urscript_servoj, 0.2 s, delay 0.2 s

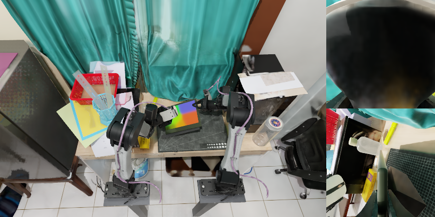R joints -10 132 78 -16 -63 -3, 462 -149 165, 31 85 -42, 27 -50 -82, 8. L joints -21 110 37 43 20 45, 393 9 187, 64 -61 -46, -76 -42 -50, 55. Camera -198 49 1098, 57 -1 -82, -3 -100 -1
servoj([-0.1754, 2.2957, 1.3652, -0.2800, -1.1073, -0.0461]) # right
rq_move(234) # right
servoj([-0.3601, 1.9168, 0.6501, 0.7546, 0.3566, 0.7886]) # left
rq_move(97) # left

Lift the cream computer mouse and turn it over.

servoj([-0.2040, 2.3970, 1.3686, -0.2941, -1.2824, -0.0971]) # right
rq_move(254) # right
servoj([-0.3338, 1.9562, 0.6421, 0.9843, 0.4517, 0.9108]) # left
rq_move(128) # left
